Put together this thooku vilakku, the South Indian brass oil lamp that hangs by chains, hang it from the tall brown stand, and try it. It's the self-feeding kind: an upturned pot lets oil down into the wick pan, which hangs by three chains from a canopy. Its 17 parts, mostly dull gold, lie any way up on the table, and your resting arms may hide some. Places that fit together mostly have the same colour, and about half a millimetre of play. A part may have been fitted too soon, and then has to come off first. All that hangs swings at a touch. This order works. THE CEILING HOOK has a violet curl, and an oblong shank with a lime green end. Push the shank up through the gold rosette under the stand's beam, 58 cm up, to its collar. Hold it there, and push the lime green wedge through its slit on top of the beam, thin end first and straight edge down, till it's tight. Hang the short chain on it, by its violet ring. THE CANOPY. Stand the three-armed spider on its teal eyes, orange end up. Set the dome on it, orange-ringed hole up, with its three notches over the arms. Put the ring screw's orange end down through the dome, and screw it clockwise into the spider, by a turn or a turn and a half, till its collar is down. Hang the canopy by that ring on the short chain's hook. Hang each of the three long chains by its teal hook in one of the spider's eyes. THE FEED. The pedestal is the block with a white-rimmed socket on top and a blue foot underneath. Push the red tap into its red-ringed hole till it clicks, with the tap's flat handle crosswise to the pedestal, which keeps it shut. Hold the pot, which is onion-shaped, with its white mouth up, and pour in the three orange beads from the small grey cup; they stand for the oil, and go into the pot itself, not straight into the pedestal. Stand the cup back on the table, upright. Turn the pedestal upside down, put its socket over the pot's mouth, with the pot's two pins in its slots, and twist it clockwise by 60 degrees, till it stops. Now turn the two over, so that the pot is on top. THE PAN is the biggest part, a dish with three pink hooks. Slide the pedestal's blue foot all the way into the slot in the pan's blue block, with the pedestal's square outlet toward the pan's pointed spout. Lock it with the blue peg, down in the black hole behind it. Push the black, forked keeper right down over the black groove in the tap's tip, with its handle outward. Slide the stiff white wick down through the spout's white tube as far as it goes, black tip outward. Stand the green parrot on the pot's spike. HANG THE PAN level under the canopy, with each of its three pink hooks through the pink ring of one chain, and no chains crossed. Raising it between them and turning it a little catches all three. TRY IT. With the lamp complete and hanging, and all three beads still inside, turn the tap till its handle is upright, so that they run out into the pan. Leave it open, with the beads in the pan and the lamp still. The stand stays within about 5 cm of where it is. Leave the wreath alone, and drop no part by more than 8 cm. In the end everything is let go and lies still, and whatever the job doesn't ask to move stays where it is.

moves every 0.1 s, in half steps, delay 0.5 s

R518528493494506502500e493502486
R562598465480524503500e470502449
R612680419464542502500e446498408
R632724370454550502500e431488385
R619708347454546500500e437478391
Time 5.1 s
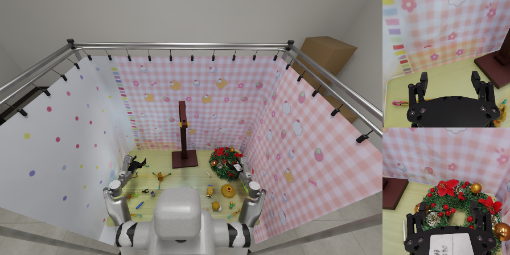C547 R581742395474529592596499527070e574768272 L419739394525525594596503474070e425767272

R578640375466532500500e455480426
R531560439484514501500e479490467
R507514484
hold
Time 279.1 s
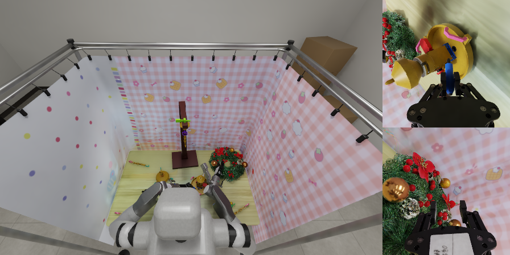C547 R564759400536516592547412497037e585764276 L511775357565569531437573472012e408757292

R520532449505508522500 L512502503513514519490
R518532449505508520500 L510500500511512517490e508468550
R519532441509508524500e497474432 L506502502513512521490e503442572
R519536437507508524500e507470432 L506500504515512521490
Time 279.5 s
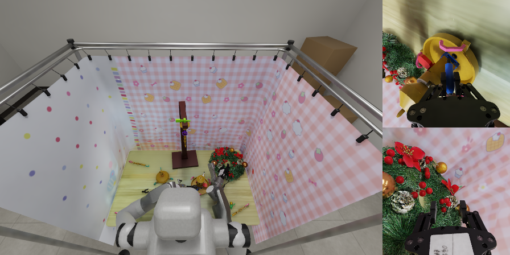C547 R575763395546519587566428481037e569768264 L518777356554578532419558494012e414755306

R517532437507504518500 L504498506515512521490
R515532433507502518500 L504500504513512521490e511418573
R517538427507504518500 L502498506515514521490
R512528448503504512500e522464455 L502496508511510515490
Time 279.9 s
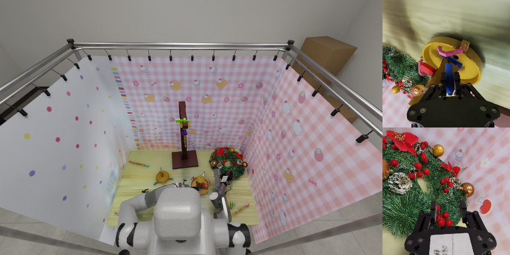C547 R579769384547522586577443472037e562765250 L520778356546582534412546508012e417749317

R508526446501504512500e534460457 L502498504509508514490e520438543
R503520440505500514500 L502500504511510519490e528422549
R505530426505500516500 L504496506515512521490
R508522448502500508500 L502496508511508513490
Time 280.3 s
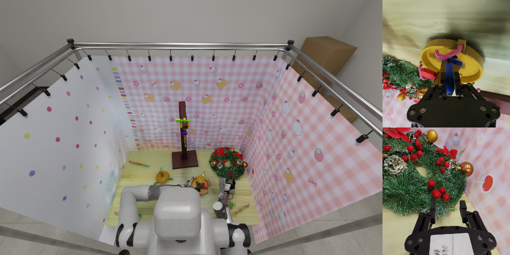C547 R582774372546522586584457467037e563757237 L521778356537585538407532519012e419736331

R502522446498498510500e524452463 L502498506509508512490
R499520436501498516500e528438457 L502500504511510517490e539432528
R499524426499498516500 L504496504513512521490e551420528
R500520448497498512500 L502496508511510515490
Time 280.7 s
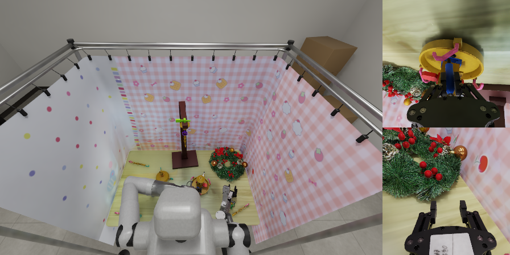C547 R584778360545523586587469463037e566749227 L522779356530586542406520527012e423723339

R492518448495496514500 L500496506506504506490
R485518441495494520500 L498500504e512458507
R483522437493492520500 Le516446507
R488514455493494514500 L498496510
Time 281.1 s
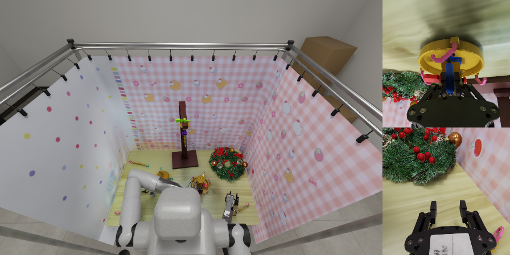C547 R585782349542525587590479462037e569738218 L523779356524586545406508535012e430712344

R490512464493496512500 L498498506
R487510469495496512500 Le514454503
R487510471496494510500 Le520438503
R489508477496496508500 L498496508
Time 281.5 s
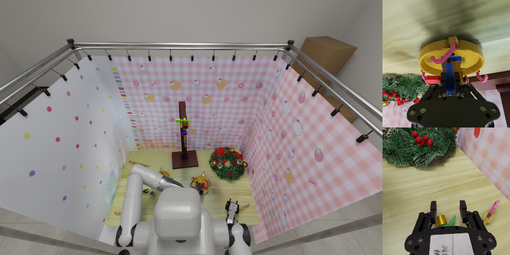C547 R583786338536532588593490465037e571726212 L523778356521586547407503537012e434704347

R491506482496496506500
R493504486498496506500e518480501 Le516456499
R495504486498498506500 Le520448499
R493506488496498504500 L500496504
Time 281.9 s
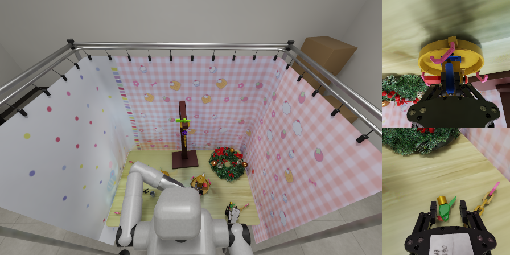C547 R581788331531538587595497468037e573718209 L523778356521586547407503537012e436699347

R493504488498498504500
R493504488498496506500
R494504492 Le512470497
R498502496 Le512474499
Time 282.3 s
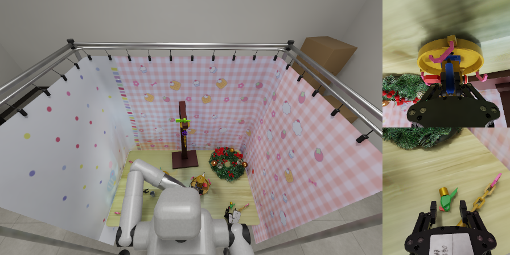C547 R579789327527541587595501470037e575713209 L523778356521585547407502537012e438693347

hold
hold
hold
L502510504
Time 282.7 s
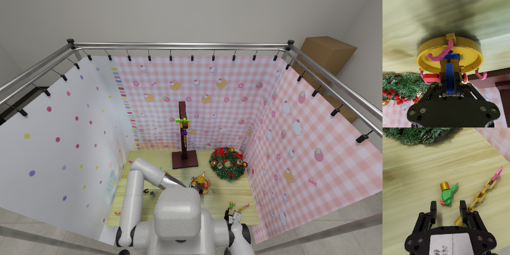C547 R578790325525543587596504471037e576711209 L523778357521585548407502537012e439690347

L504514508
L502516510
L502510506
L500510506
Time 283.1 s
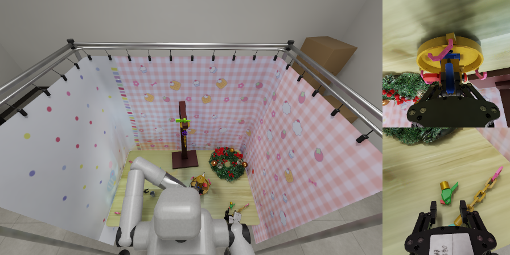C547 R578790325524543587596504471037e576710209 L523778357521585548407502537012e440688347

L502510506e510492498
L502514506e510494500
L502510510
L502508508
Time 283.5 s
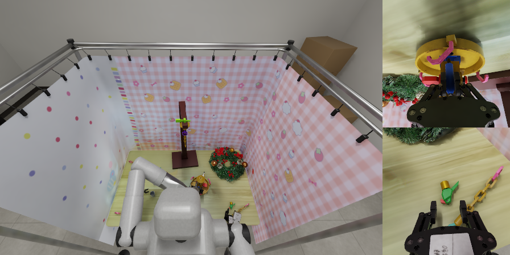C547 R578790325524543587596504472037e576710209 L523780358521585548407502537012e441689347

L502506504
hold
hold
hold
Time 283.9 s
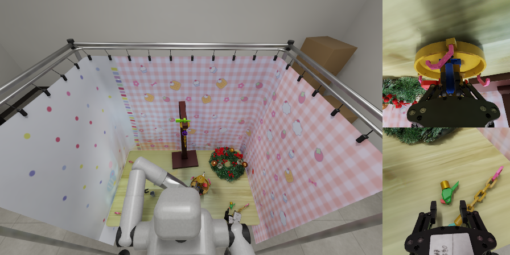C547 R578790325524543587596504472037e577710209 L523782359521585548407502538012e442688347

hold
L500506502498500502490
L500510502494500504490
L500508502
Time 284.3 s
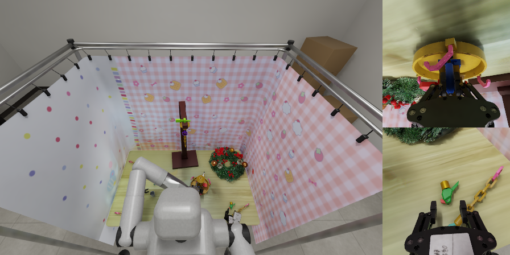C547 R578790325524543587596504472037e577710209 L524783360521585548407502537012e443689347

L504506504494500502490
L504510502490500502490
L502506502494498502490
L502506502496498502490
L502510502494500502490
L502508502
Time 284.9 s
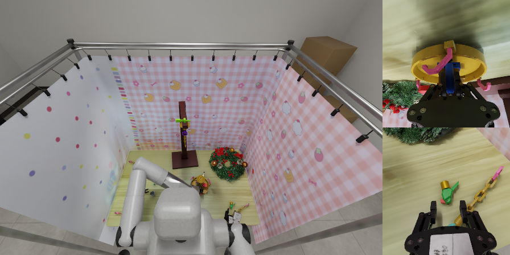C547 R578790325524543587596504472037e577710209 L523785360519587545407501538012e443689347

hold
L500500500
hold
hold
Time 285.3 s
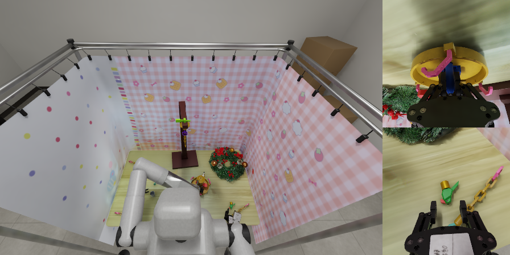C547 R578790325524543587596504472037e577710209 L524787361518589541407501537012e443690347

hold
L500500500500500500514
L500500500500500500509
L500500500500500500507
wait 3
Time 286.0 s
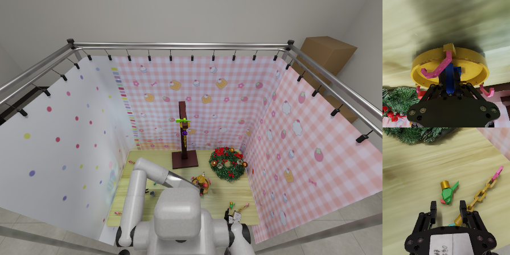C547 R578790325524543587596504472037e577710209 L524787361518590540407502537013e443691347

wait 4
R503508516500502500496
R505516530
R506514536
R506512534
R507512532
R509512532
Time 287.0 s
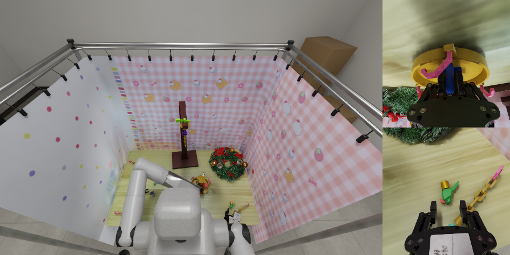C547 R578790325524543587596504471037e577711209 L524787361518590540407502537021e443691347

R505506520
R504500510
R502500502500500500474
R500500502500500500474
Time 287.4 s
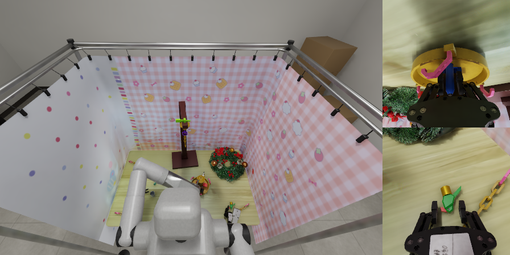C547 R579794331525544587596504471034e577718211 L524787361518590540407502537021e443691347

R500498502500500500483
R500498502500500500489
R500500502500500500489
R500500500500500500489
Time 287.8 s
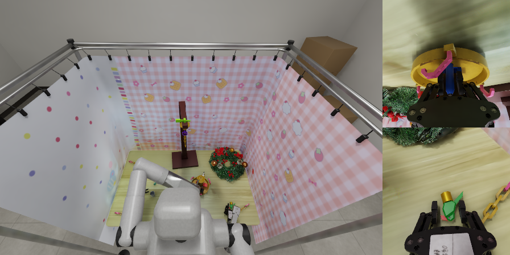C547 R580795334525543587596504471030e577722212 L524787361518590540407502537021e443691347

R500464500
R500430500
R500446500
R500484498
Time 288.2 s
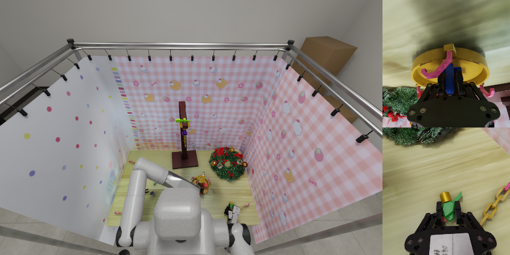C547 R580795335525543587596504471020e578722212 L524787361518590540407502537021e443691347

hold
hold
hold
hold
L493472488
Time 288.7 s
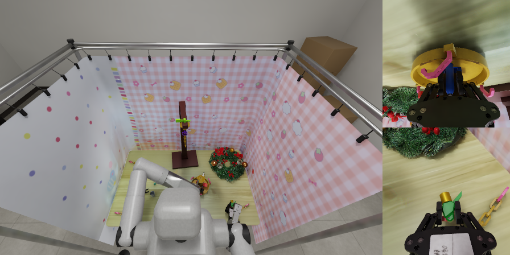C547 R580786335525543587596504471020e579717211 L524787361518590540407502537021e443690347

L485444477500498498500
L473438483492486490500
L458446494487476481500
L450456504485470479508
L452462504485470479508
L454464506485470479505e419488472
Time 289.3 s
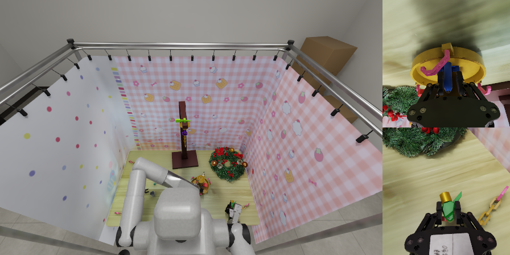C547 R580786335525543587596504471020e579716211 L523784359517590540407501537021e441689347

L454464506485470479500e419488466
L452462510485470479500
L454464508485470479500
L454464508485470479500
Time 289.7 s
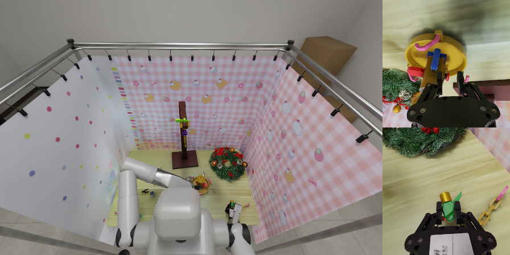C547 R580786335525543587596504471020e579716211 L514774358521591535403515520025e426686344

L454464506485470477500
L472478505493482486500
L492492502498494496500
hold
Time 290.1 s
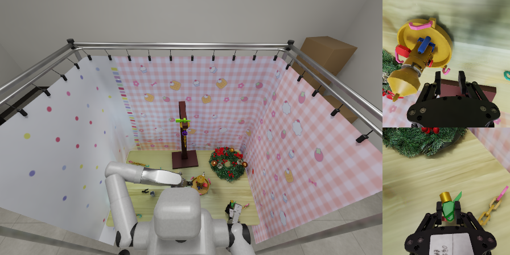C547 R580786335525543587596504471020e579716211 L504767359527592529405530496028e410685338

hold
hold
hold
Le500504500
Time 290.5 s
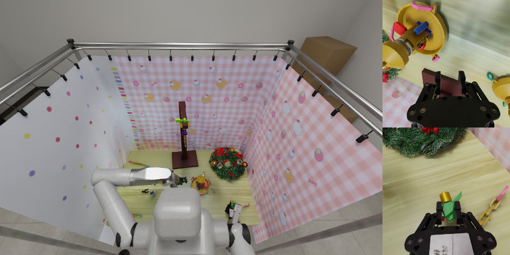C547 R580786335525543587596504471020e579716211 L497762360533591527410539479028e398687330

L508500496498498496500e500510502
L518496495496498492500e498520502
L526492491493498488500e498530502
L531490489491496486500e496540502
L532488489489494481500e496550500
L536484490487490477500e494558498
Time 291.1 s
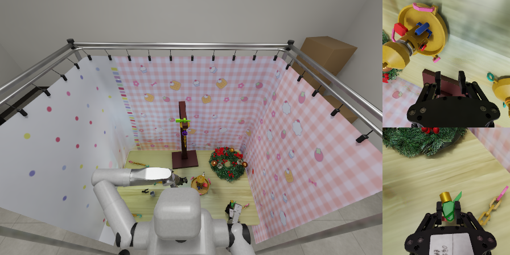C547 R580786335525543587596504471020e579716211 L497762360533590527411539478028e398687330

L536480492485488475500e494566494
L534478494483486475500e496572490
L528476499481482473500e495576484
L522476505479480471500e493582476
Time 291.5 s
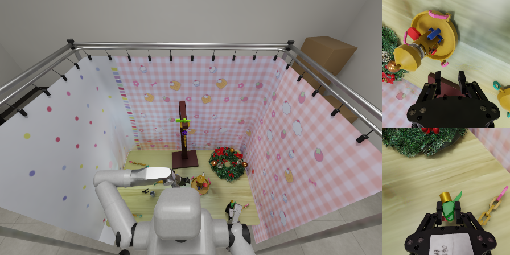C547 R580786335525543587596504471020e579716211 L503760358541588523415546474028e398694331

L509476512479478471500e492584466
L499480520477474471500e492584458
L485484527473470471500e492582450
L471492533473466473500e493580440
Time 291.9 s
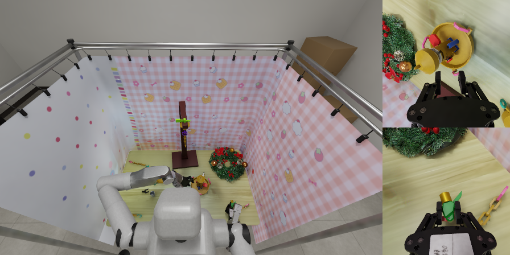C547 R580786335525543587596504471020e579716211 L510755356554582518427556462028e397707329

L454502538473464475500e493576432
L440512537471462477500e493570424
L424524537469460479500e494562418
L412534534469458483500e494554412
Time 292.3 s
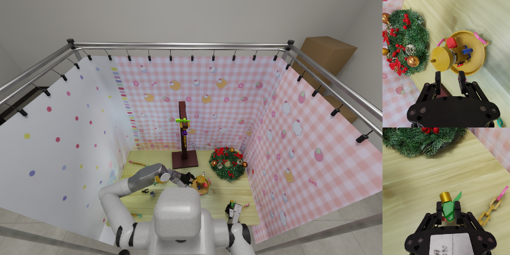C547 R580786335525543587596504471020e579716211 L512750359567572516447562442028e396723322

L399546530469458487500e494544408
L391554521470458489500e492534404
L381562511470456491500e492526402
L376566501470458495500e492516402
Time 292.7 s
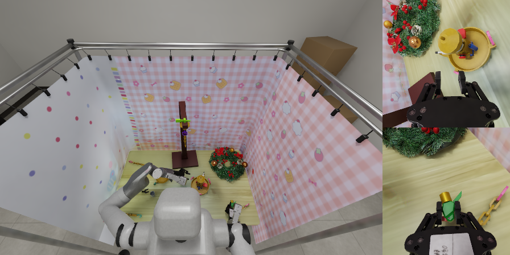C547 R580786335525543587596504471020e579716211 L503750367574563522475556421028e395737309

L372568490472460497500e494506406
L371566480474462499500e494498410
L371564468474462503500e494490414
L376558462474464505500e493484422
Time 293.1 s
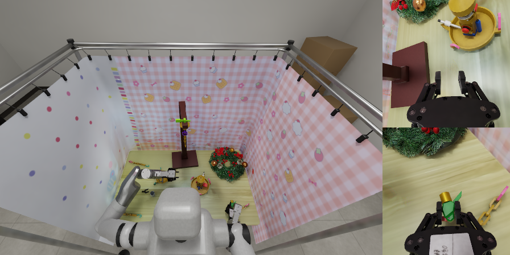C547 R580786335525543587596504471020e579716211 L483759372573561531506539408028e394746291

L384550457476470505500e493478428
L390544455480472505500e495476436
L398538455482474507500e495474440
L410532454484478507500e496474450
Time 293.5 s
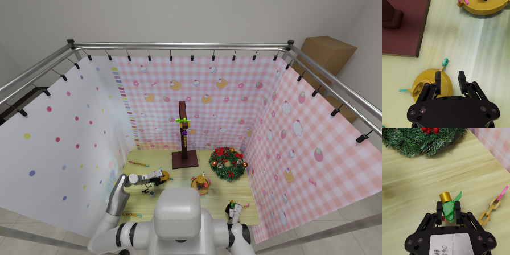C547 R580786335525543587596504471020e579716211 L458771370565566538533520408028e393747272

L422524459486482507500e496474458
L436518463488484507500e496476466
L449512470492488506500e497480474
L463508478494492504500e499486480
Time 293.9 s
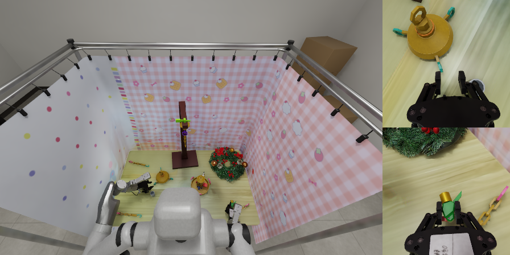C547 R580786335525543587596504471020e579716211 L435781362554574540552508415028e392744258

L479504487496496504500e498492490
L490502494e498496496
hold
hold
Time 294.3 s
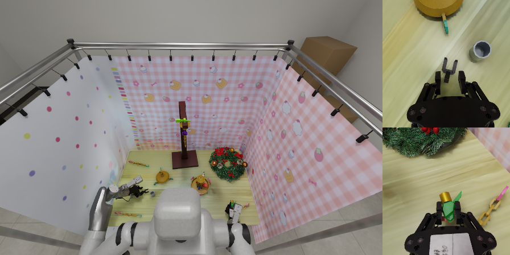C547 R580786335525543587596504471020e579716211 L420785354545580539563503422028e391739250

hold
hold
L508512508
L515526515
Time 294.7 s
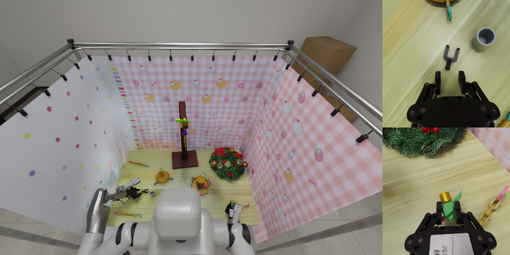C547 R580786335525543587596504471020e579716211 L416786352543582539565502424028e391738248

L517532517498500500500e481486517
L515530515e479482519
L512532509
L516530511
L510516508
L504504504
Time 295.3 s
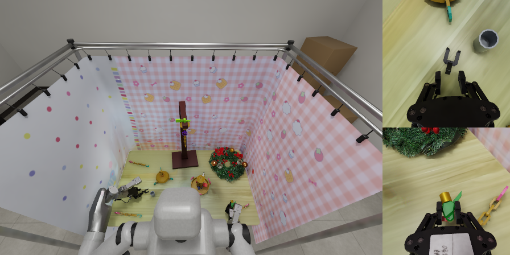C547 R580786335525543587596504471020e579716211 L418789354543582539565502424028e391738250

L500500504500500500472
L500500502500500500472
L498500502500500500484
L498500500500500500492
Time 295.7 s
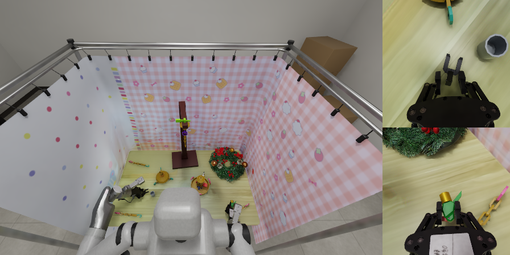C547 R580786335525543587596504471020e579716211 L421795356542582537564502424028e388737252

L500500500500500500493
L500500500500500500493
L506464504
L512430509
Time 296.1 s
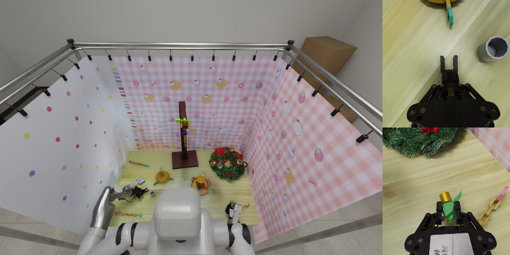C547 R580786335525543587596504471020e579716211 L421795356543582537564501424008e388737253

L509444512e481478511
L504480506e488484503
hold
hold
hold
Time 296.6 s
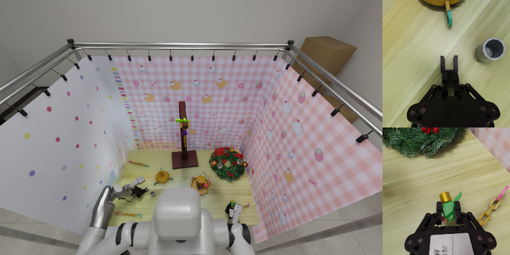C547 R580786335525543587596504471020e579716211 L422791356543583537565500424008e388736253

hold
R496496508504498500490e502506502
R483484531512490499490e510520510
R463466564524476497490e519542521
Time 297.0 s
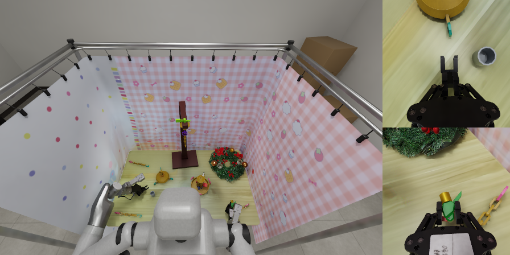C547 R580786335525543587596504471020e579717211 L423786357543582537564501424008e386734255

R446446590536464496490e527560533
R433428601546456492490e534572548
R419410607555448486490e541582564
R406398598559442479490e545584578
R398394584561436471490e548580592
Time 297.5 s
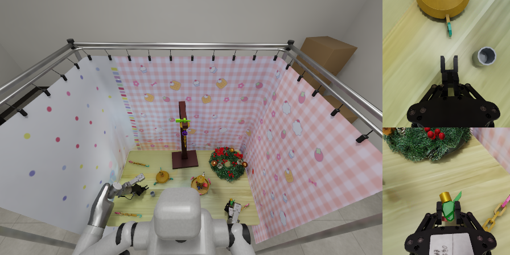C547 R578783339520538590597505477020e580720213 L423786357543582537564501424008e386734255

R399400562562434463490e549572604
R408412544560436453490e549560614
R425432531559440445490e549544618
R445452522557444440490e547530620
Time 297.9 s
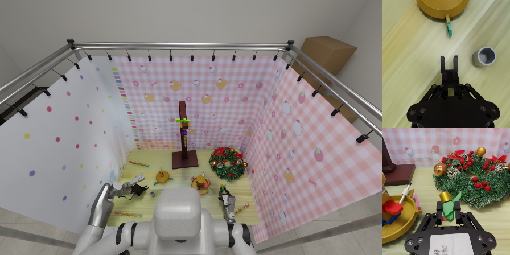C547 R562768358488504599599499513020e587733223 L423786357543582537564501424008e386734255

R471474521551452436490e543516616
R495490524547460436490e539502606
R517500529541470438490e534492596
R531504531535478443490e529484579
